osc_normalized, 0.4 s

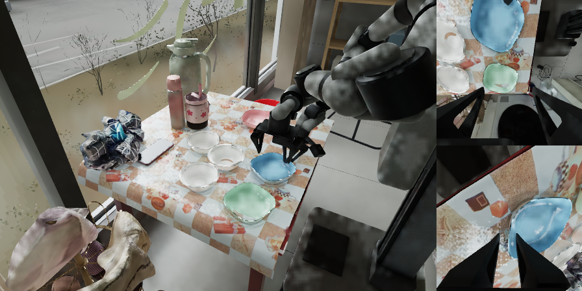R 302 -9 29, 16 29 -94, 45 83 33, 29. L 307 178 177, 0 0 -100, -100 1 0, 89. Camera 130 821 673, 40 -71 -58, -87 -49 0

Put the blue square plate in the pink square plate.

[-0.001, 0.007, -0.004, 0.003, 0.002, 0.009, 1.00, -0.091, 0.160, -0.162, -0.026, -0.131, -0.133, 0.25]
